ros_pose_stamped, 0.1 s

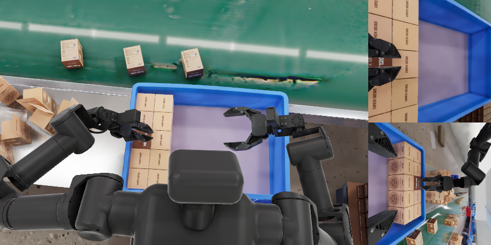R 321 -71 242, -7 94 -34, 100 8 -1, 100. L 296 182 150, 5 -64 -77, -100 -6 -1, 19. Camera -33 31 1323, 32 2 -95, 11 -99 1
right_pose: {position: {x: 0.3213, y: -0.0713, z: 0.2416}, orientation: {x: -0.559, y: -0.599, z: -0.388, w: 0.422}}
right_gripper: {position: 0.1002}
left_pose: {position: {x: 0.2959, y: 0.1823, z: 0.1500}, orientation: {x: 0.684, y: -0.645, z: 0.251, w: 0.231}}
left_gripper: {position: 0.0187}

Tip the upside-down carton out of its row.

right_pose: {position: {x: 0.3215, y: -0.0713, z: 0.2418}, orientation: {x: -0.558, y: -0.600, z: -0.388, w: 0.422}}
right_gripper: {position: 0.0995}
left_pose: {position: {x: 0.2923, y: 0.1823, z: 0.1410}, orientation: {x: 0.686, y: -0.643, z: 0.250, w: 0.234}}
left_gripper: {position: 0.0175}
